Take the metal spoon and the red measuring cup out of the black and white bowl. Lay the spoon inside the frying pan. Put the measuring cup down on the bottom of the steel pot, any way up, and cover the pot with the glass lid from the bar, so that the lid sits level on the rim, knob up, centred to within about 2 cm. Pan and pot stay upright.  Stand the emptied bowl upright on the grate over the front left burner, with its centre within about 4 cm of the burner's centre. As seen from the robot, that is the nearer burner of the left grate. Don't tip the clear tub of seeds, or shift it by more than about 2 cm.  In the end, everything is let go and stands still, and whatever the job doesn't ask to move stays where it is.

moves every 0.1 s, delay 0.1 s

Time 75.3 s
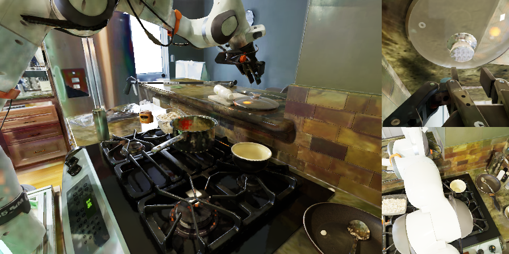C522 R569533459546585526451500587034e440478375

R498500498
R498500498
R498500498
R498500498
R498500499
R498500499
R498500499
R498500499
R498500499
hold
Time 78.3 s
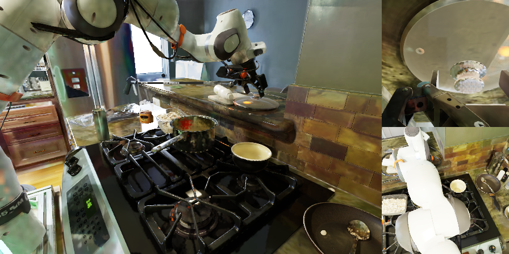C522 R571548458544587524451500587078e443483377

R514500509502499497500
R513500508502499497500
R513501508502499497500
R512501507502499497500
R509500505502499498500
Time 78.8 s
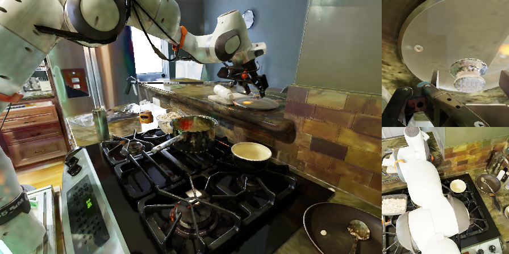C522 R573548460545586525451500587078e444485378

R506499503
R502498502
R500497501
R498498501
R497499501
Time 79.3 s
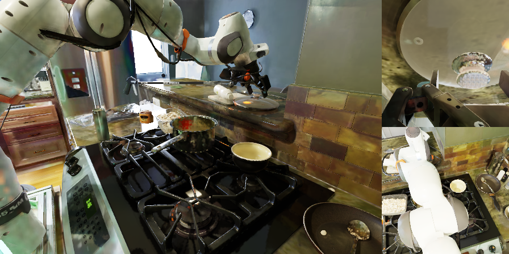C522 R575548460546585526451500587078e445487378

R497500500
R497501499
R498501499
R498501498
R498501498
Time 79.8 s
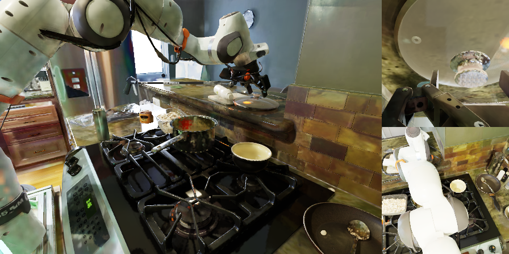C522 R575548461546585527450500587078e445487378

R498501498
R498501498
R498501498
R498500498
R498500498
R498499499
R498499499
R498498499
R499498499
R499498499
hold
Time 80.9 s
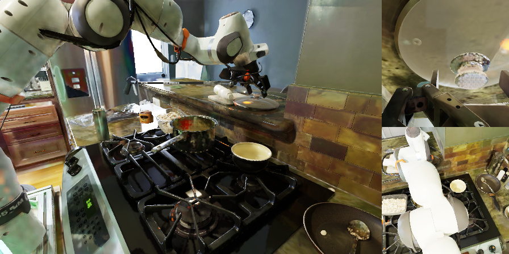C522 R574548461546585527450500587078e445486378

hold
hold
hold
hold
R500501500500500500460
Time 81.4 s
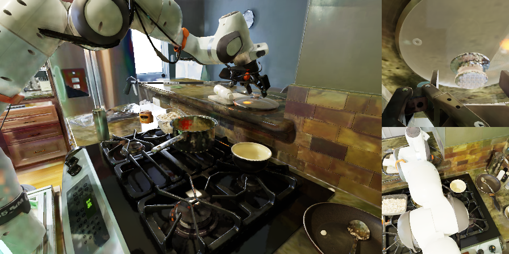C522 R574548460546585527450500587078e445486378

R500501500500500500460
R500500500500500500460
R500500500500500500460
R500500500500500499460
R500500500500500499460
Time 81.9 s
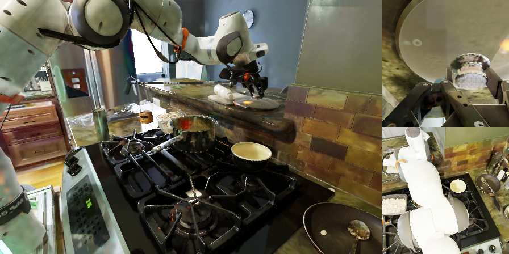C522 R574548460546585526450500587044e445486378

R500500500500500499460
R501500500500500499460
R501500501500500499460
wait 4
R505497495
R510493490
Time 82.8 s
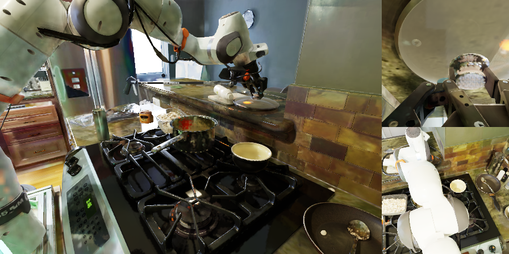C522 R574548460546585527450500587041e445486377

R511482487
R512471484
R510465486
R507463490
R503470495
R501479498
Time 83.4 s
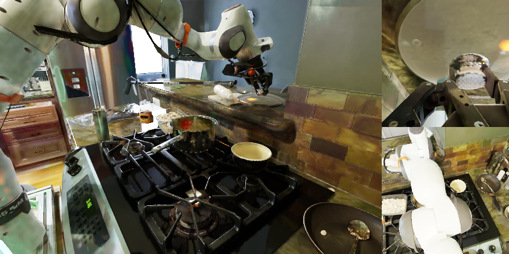C522 R577542456547584526450501587041e445484376

R501486500
R501489500
R502490500
R502489500
R502490501
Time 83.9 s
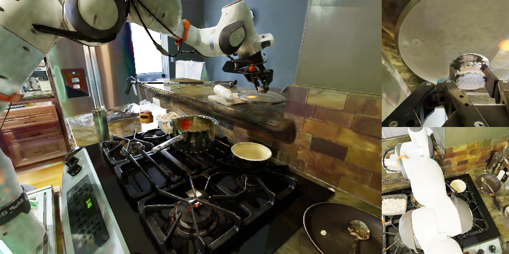C522 R577540455547585526450501587041e445484375

R502492501
R502497502
R502500502
R501503502
R502503502
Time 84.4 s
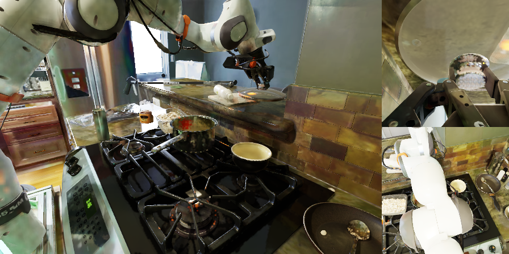C522 R577537455546585526450500587041e445484375

R502503502
R502502501
hold
hold
hold
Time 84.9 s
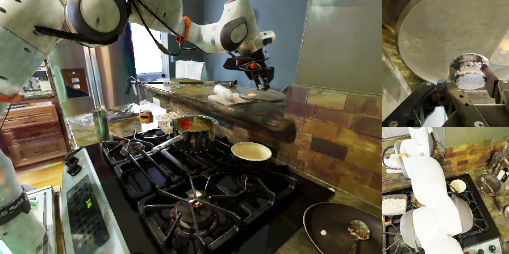C522 R577538455546585526450500587041e445484375

hold
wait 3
R489498494
R479496487
R466494480
R454492473
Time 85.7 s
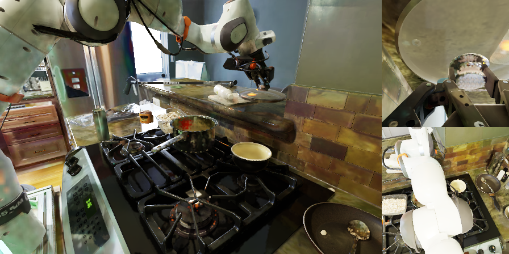C522 R576538454547584527450500587041e443481374

R445491468
R451493472
R448496471
R446498471
R442499469
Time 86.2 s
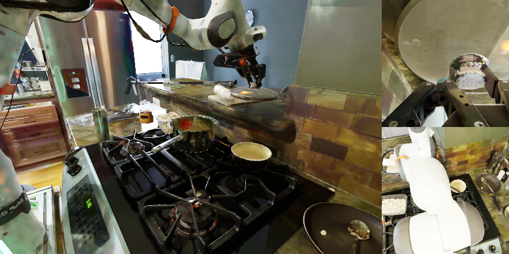C522 R564535448546584528450499587041e434469368

R450500472
R448500472498501499490
R446500472
R442500471498502499490
R450500474
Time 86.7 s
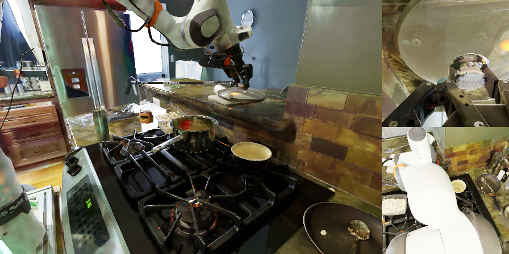C522 R549535442545585527449500586041e423459361

R449500473
R448500472
R445501471499502498490
R453500474
R451500474
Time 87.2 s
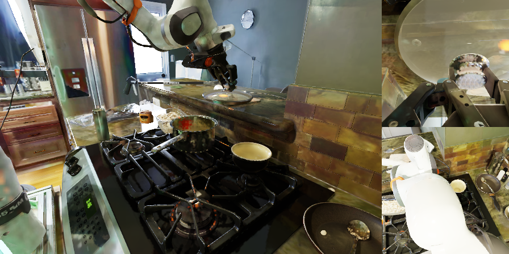C522 R535535437545585526449501586041e412453354

R449499474
R445500473501502498490
R452500476
R451504476
R450508476
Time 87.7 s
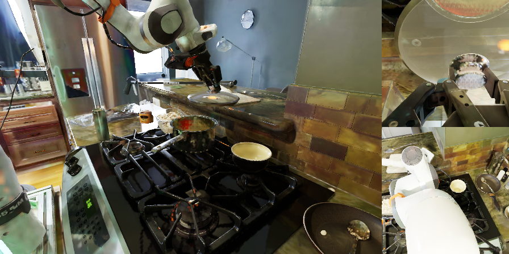C522 R522535431546585525449502586041e402449348

R447513475
R456511479
R466519482500502498490
R476524485500502498490
R483528487501502498490
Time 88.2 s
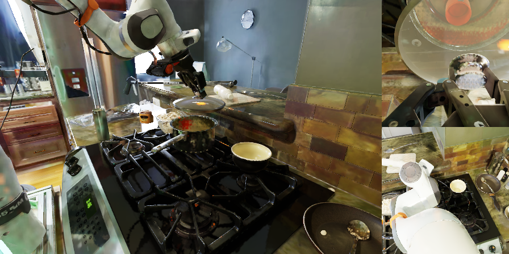C522 R509540427546585525449503586041e394447342

R487528489
R490524490
R492516493
R494514495
R495512496
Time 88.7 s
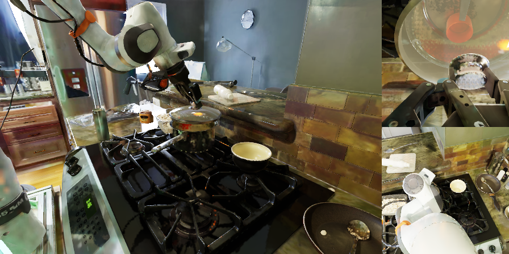C522 R506549424546585524449503586041e395448343

R495512497
R496512497
R496512497
R496512497
R496511497
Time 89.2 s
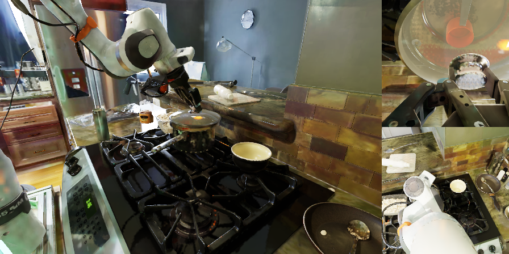C522 R506553424546585524449503586041e396448344

R495508497
R495505497
R495502497
R495501496
R495501496
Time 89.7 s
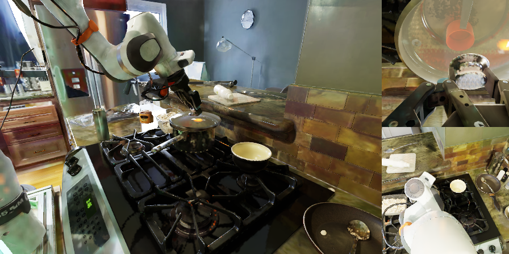C522 R506554424547585524450503586041e397448344

R495501496
R495501496
R495501496
R495501497
R497501498
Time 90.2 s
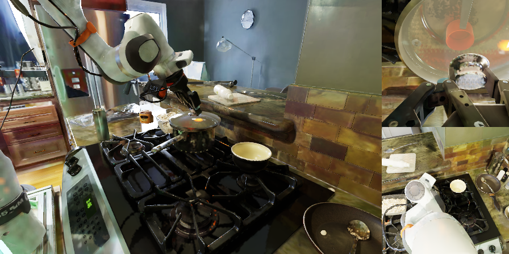C522 R505554424548584525450502587041e397448344

R498501499
hold
hold
hold
hold
R501501500499500500529
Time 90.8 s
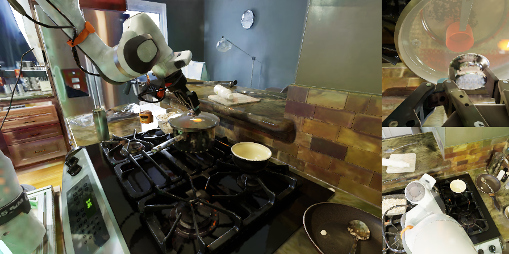C522 R505554423548584525450502587041e396448344

R501501500499500500529
R501501500499500500529
R501500500499500500522
R501500499499500500513
R501499499
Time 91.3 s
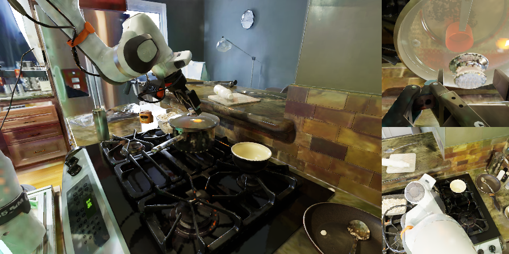C522 R505554423548584525450502587068e396448344

R499488498499500502500
R496477497499501504500
R502465483500501509500
R508458471501501513500
R517469463501500513500
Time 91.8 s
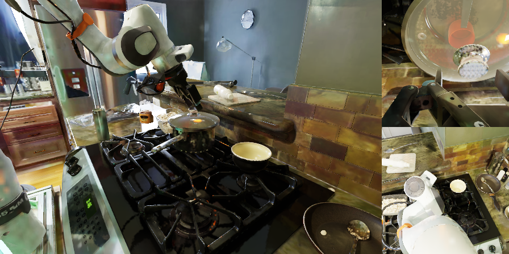C522 R506547419544587523454500589070e393447341

R523483461501499512500
R525498464501498511500
R519505477501497508500
R521507480501497508500
R524508480501497509500
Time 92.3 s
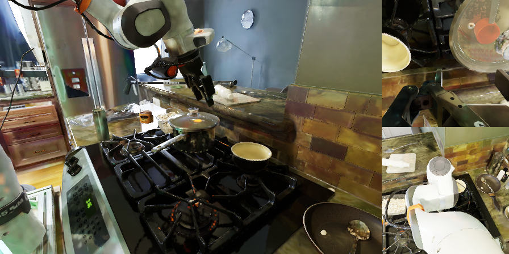C522 R513541405535591523456494589070e392447336

R529508475501498510500
R526507481501498508500
R528507480501498507500
R529507478501498508500
R533507473501498509500
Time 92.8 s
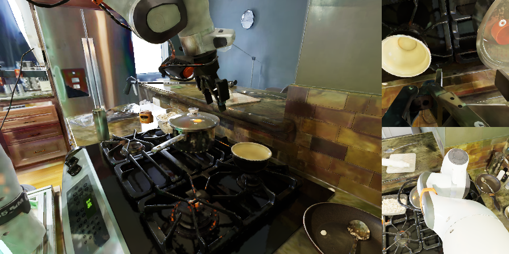C522 R521543393527593524457489590070e398448337

R529506478501498507500
R531507477501498507500
R531507476501498508500
R534507472501498509500
R530506478501498507500
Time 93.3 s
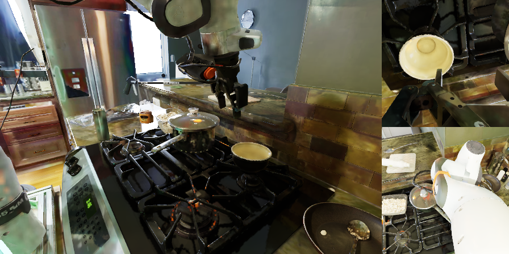C522 R529544383519595524459485590070e404449340

R533507477501498506500
R533508477502498507500
R536508472502498508500
R532507478501498506500
R534512478501498507500
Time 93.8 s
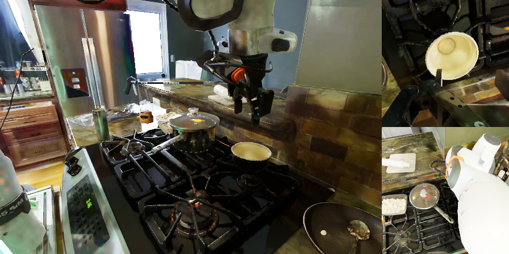C522 R538545371511596525462481590070e414452344

R534518480502498508500
R537522477502499509500
R532519482502498507500
R525529493501498508500
R517538505502498509500
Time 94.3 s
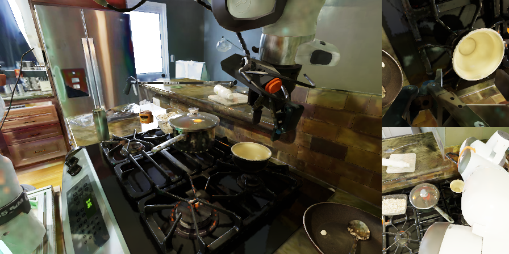C522 R546550360501597525466476591070e428458348

R512546512502498510500
R511537512502498507500
R509535513502498505500
R508530514502498503500
R505527514503498502500
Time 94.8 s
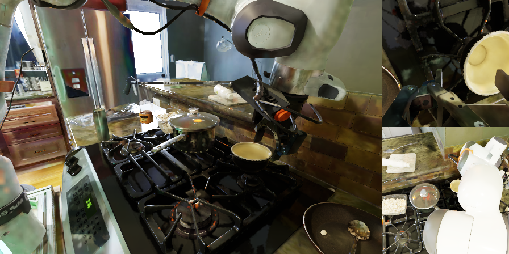C522 R547564362492596525469474591070e437465351

R505524514503498501500
R506520512503498500500
R507518510503498499500
R508516509503498498500
R509515509503498498500
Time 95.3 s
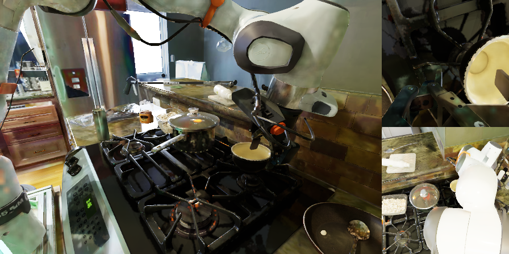C522 R546570364489596526469472591070e439467352

R509515509502499498500
R509515509502499497500
R509516509502499497500
R508513508502499497500
R507511507502499497500
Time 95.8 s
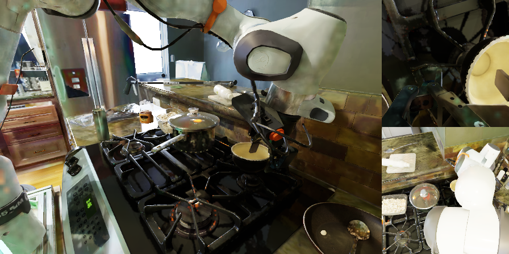C522 R546573365488596526469472591070e441468353

R507508506502499497500
R507507506503499497500
R507506506503499497500
R507506506502499497500
R505506504
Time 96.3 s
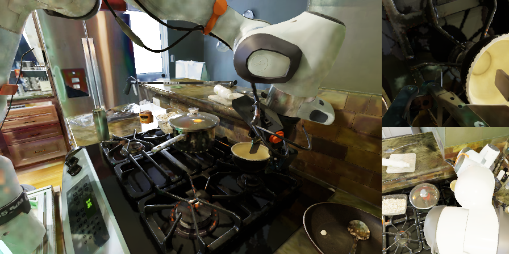C522 R547574366490596527469471591070e441469353

R503505503
R501503502
hold
hold
hold
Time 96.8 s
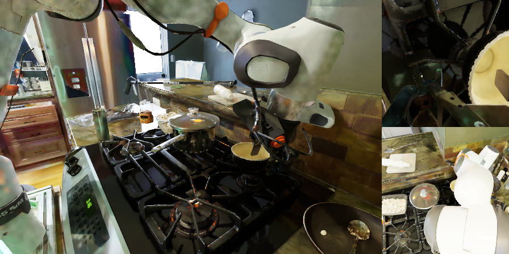C522 R548576367491596527468471590070e442469353

hold
hold
hold
R499499499
R499499499
R499499499
R499499499
R499499499
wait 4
R499499500501500500460
R499499500501500500460
R500499500500500500460
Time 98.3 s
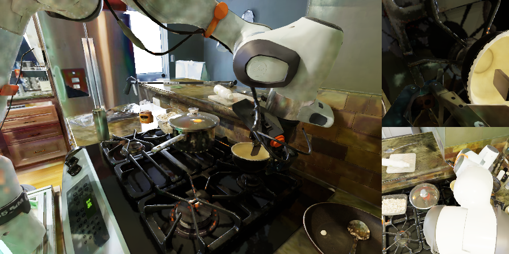C522 R548576367491596527468471590057e442469353

R500499500500500500460
R500500500500500500460
R500500500500500500462
R500500500500500500471
R500500500500500500480
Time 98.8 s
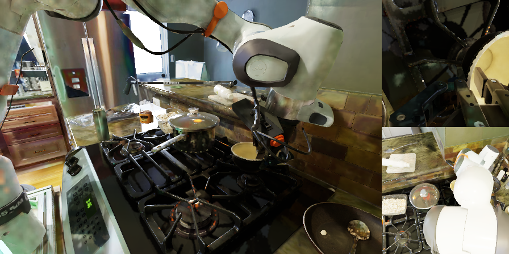C522 R548575367491596527468471590015e441469353

R500500500500500500490
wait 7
R499490500
R497480499
R494464499
R490450498
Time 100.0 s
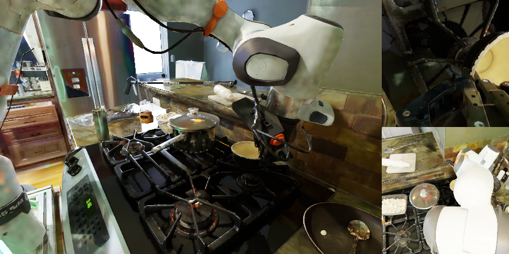C522 R548574367491596528468471590004e441468353

R487449497
R486453497
R488469497
R490484497498500503496
R492495497498500503496
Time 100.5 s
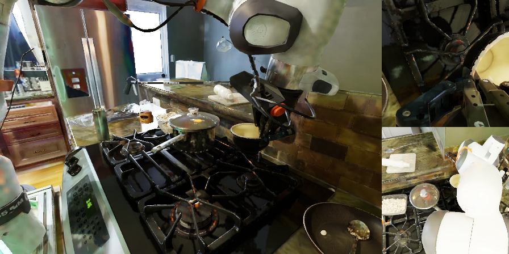C522 R547559367493595529467470589004e435463350

R494499497497500503496
R495499497497500503496
R496497498497500502496
R498496498
R499496499
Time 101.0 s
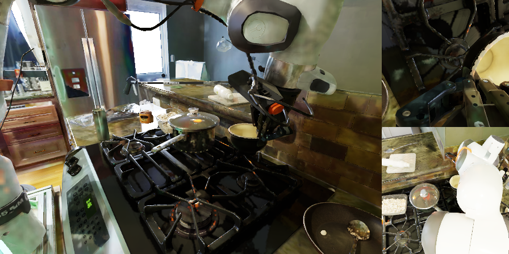C522 R545559367491596527467471590004e434463350

R500496499
R501496499
R502498500
hold
hold
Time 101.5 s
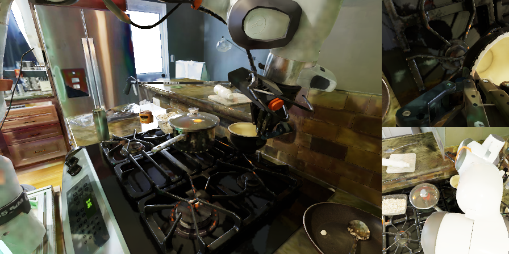C522 R545558366491596527467472590004e434462350

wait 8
R497490501
R493479502500499500496
R482459506500497500496
R471443510501495500496
R456437518501494500496
R445439524502494500496
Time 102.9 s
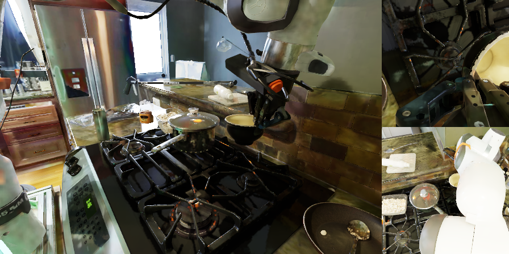C522 R540546368489596525464473589004e429459349

R442456527502494499496
R441474528502495500496
R442488527502495500496
R454497519501497500496
R457500519501497499496
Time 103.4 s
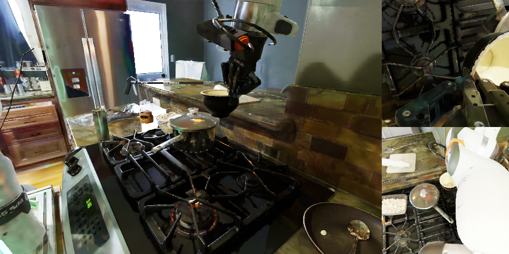C522 R525534378487596525458472586004e416452345

R458502521501497498496
R455502525502497497496
R463501521502498497496
R462501521502498497496
R461501521502498496496
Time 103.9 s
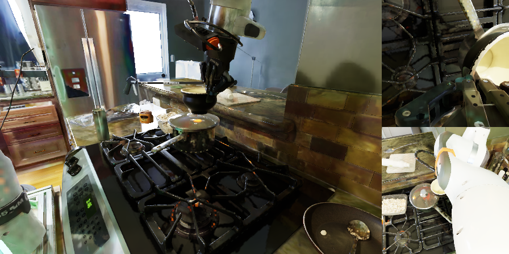C522 R511534386484596524455471585004e407449342

R457501524502497496496
R464501520501498496496
R462501521501497496496
R461501521502497496496
R458502524502497497496
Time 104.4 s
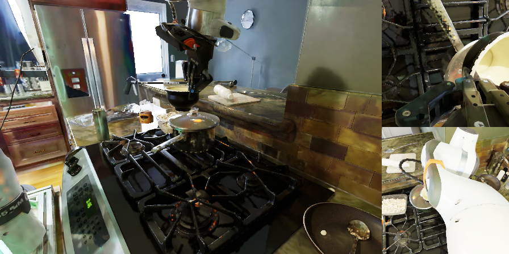C522 R498534394482596523452471582004e398448338

R466502519502498497496
R465502520502498496496
R463502521502498496496
R458502524502498496496
R465501519502498496496
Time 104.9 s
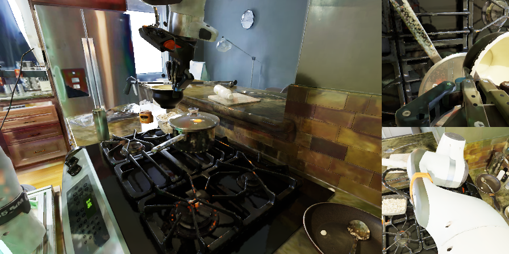C522 R485534403481596523448471580004e391447335

R464501520502498496496
R463501520502498496496
R460502524502498497496
R467502520502498497496
R466503521503498497496
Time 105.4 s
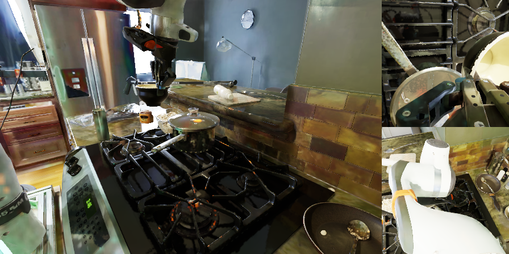C522 R473534410481596521445472579004e386447332

R464504523503498497496
R460505526504498497496
R466504522504499498496
R466509523504499498496
R466513523504499498496
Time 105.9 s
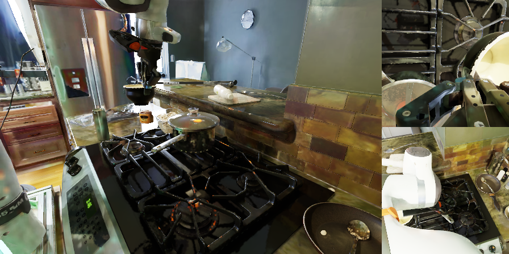C522 R460535418481596519441473576004e382448330

R463518526504498498496
R469516521504498499496
R474524518504498499496
R480532515505498499496
R482540515505497499496
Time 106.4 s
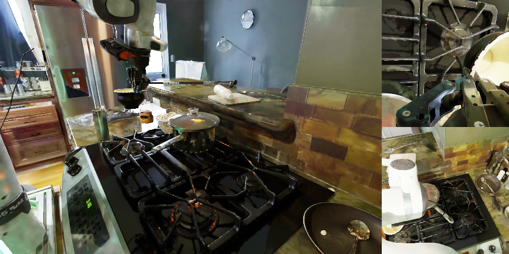C522 R450541425480596519438473574004e381448330

R486534513504497499496
R491538511504496499496
R496541509504496499496
R498547508504496499496
R499540507503497499496
